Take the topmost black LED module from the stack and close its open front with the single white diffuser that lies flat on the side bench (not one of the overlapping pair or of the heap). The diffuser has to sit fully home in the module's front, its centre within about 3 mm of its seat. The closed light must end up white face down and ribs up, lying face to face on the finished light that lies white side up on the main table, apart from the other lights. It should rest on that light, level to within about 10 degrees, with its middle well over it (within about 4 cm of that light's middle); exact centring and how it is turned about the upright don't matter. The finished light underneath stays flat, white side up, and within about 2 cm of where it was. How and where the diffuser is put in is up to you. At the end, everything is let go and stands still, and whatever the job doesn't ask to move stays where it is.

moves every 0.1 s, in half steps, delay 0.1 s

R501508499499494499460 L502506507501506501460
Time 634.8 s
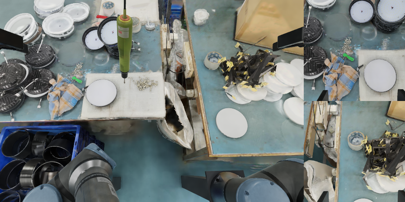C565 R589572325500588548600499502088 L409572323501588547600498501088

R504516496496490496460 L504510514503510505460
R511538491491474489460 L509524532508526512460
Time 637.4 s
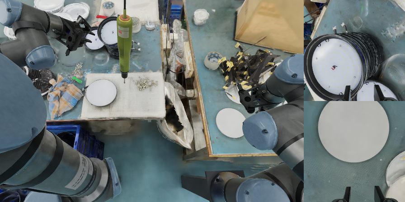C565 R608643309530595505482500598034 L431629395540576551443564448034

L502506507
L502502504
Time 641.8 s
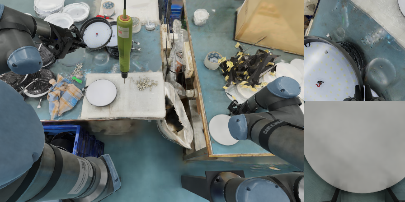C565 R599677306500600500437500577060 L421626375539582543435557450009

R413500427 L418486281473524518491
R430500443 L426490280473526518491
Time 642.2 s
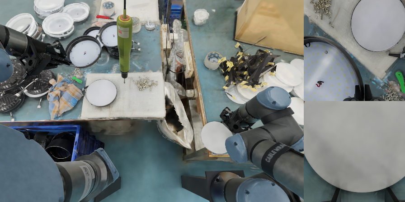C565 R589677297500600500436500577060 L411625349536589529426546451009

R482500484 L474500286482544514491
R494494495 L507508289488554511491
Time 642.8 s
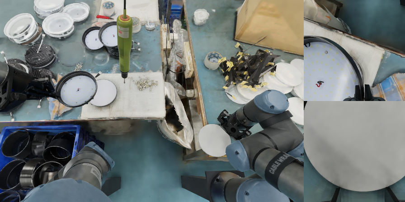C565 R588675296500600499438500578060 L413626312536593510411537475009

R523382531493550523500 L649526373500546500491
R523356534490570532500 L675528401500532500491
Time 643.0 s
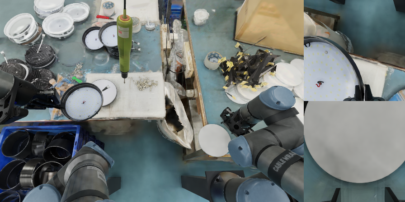C565 R589669298496600498443499582060 L421628303537593506408537485009

R522336536488584537500 L694528425500524500491
R519334533486588539500 L707530444500512500491
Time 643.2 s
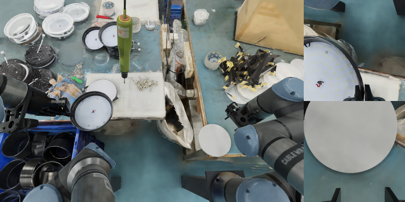C565 R590661300489599497456498590060 L431629297537593503408537491009

R517336532486588539500 L714532456500504500491
R514364526488574532500 L717536471500492500491
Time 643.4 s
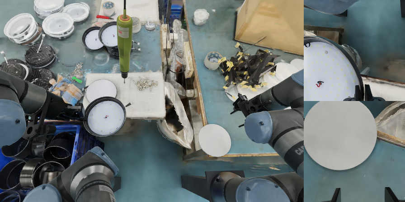C565 R591651302480598497474498596060 L444631294537593502407537493009

R511390521491560525500 L719538481501484499491
R506426514494540516500 L720542491501476499491
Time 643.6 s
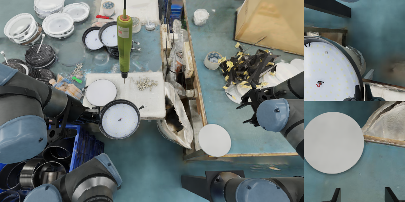C565 R592643303473596498489499599060 L457634293536593503407537492009

R505454510496524510500 L722542498501470499491
R503474505499514504500 L723544504501466499491
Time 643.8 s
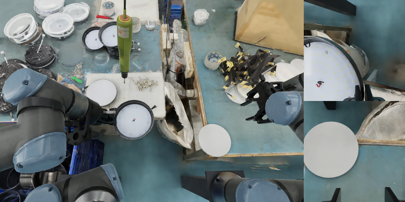C565 R593639304470595499496500600060 L470636293536593505408536487010

R502486504500508503500 L724546505500464497491
R500492503 L727550511500460497491
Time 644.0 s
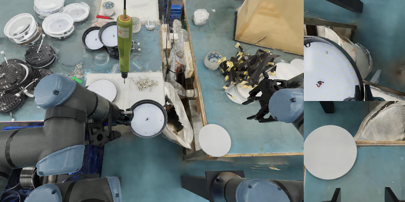C565 R593638304469595499498500600060 L483639294535593508409536480010

R500496503 L730554516500458497491
L727560526501456499491
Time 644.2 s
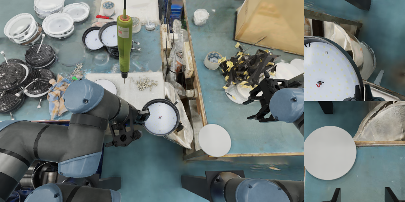C565 R593638304469595500499500600060 L496642295535593510411536472010

L722564538501456499491
L715570548501454499491
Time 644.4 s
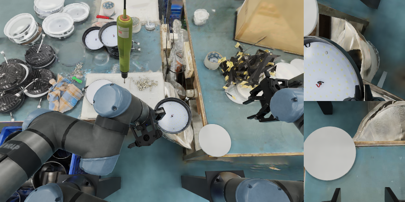C565 R593637304469595500500500600060 L509646297534593514414536464010

L707576557501452499491
L702578563501452499491
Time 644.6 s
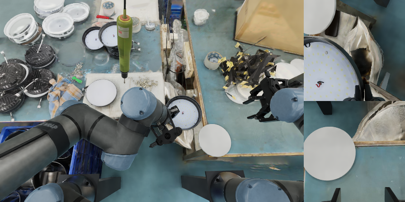C565 R593637304469595500500500600060 L522650300532593517418536456010

L696580566501452499491
L678572563501456499490
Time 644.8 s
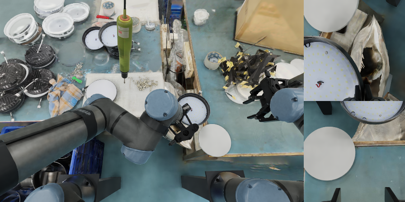C565 R593637304469595500500500600060 L533655304530593520423536448010

L659566557501460499490
L624552544501468499490
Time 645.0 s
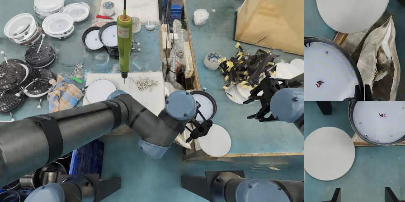C565 R593637304469595500500500600060 L544659308528593523428537441010

L595538535501476499490
L563524522501484499490
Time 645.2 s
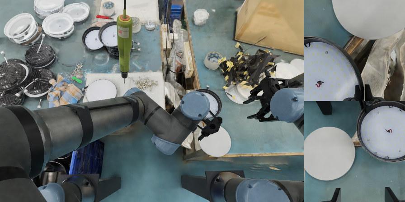C565 R593637304469595500500500600060 L551662311527593525432537437010

L539514514501490499490
L520506507
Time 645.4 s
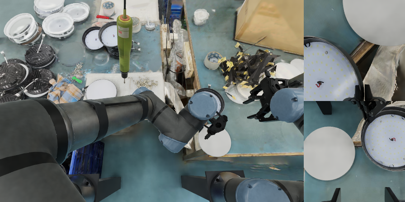C565 R593637304469595500500500600060 L555664312526593526434537435010

L510502504
L506498503
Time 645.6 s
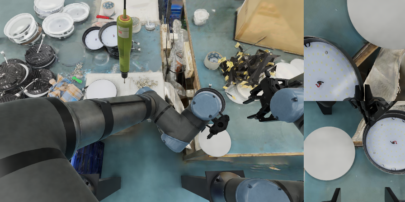C565 R593637304469595500500500600060 L555664312526593527435537434010

L503498503
L503496503
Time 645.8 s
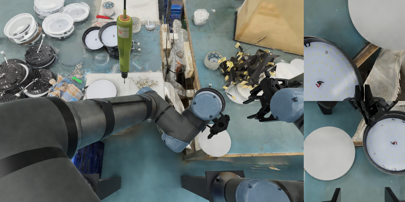C565 R593637304469595500500500600060 L556664312526593527435537434010

hold
hold
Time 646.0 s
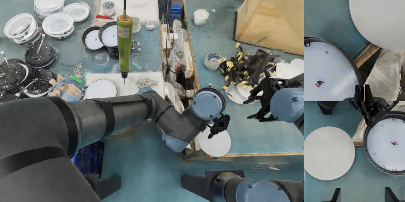C565 R593637304469595500500500600060 L556664313526593527435538434010

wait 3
L499508499
L500514497
L500530494
L498546493
L498550493
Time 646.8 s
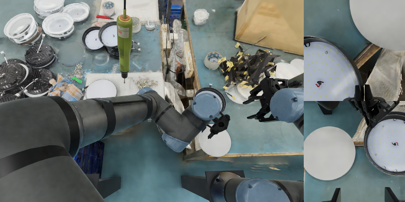C565 R593637304469595500500500600060 L556666312526593527435538434010

L500548494
L498540496
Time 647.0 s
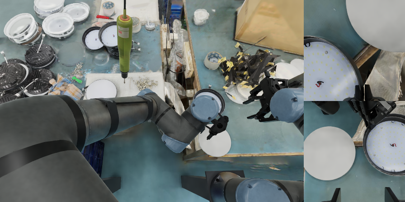C565 R593637304469595500500500600060 L556669312527593527435538434010

L500530497
L500520497
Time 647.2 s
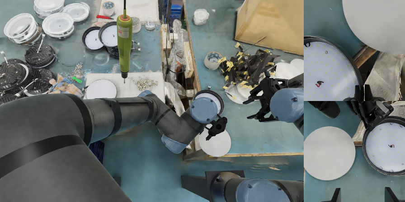C565 R593637304469595500500500600060 L556671312527593527435538434010

L500514497
L499510499499500501524
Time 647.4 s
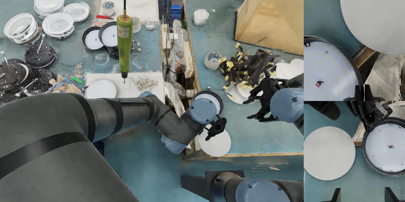C565 R593637304469595500500500600060 L556672312527593527435538434010

L499506499499500501524
L499504499500500500524
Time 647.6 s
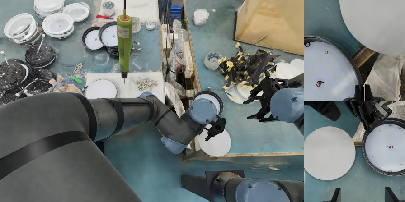C565 R593637304469595500500500600060 L556672312526593527435538434010

L499502499500500500524
L500502500500500500516
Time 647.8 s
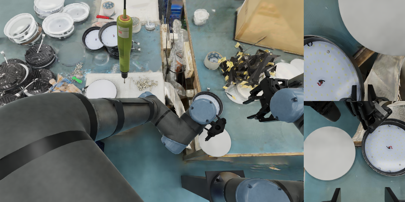C565 R593637304469595500500500600060 L556672312526593527435537434033

hold
hold
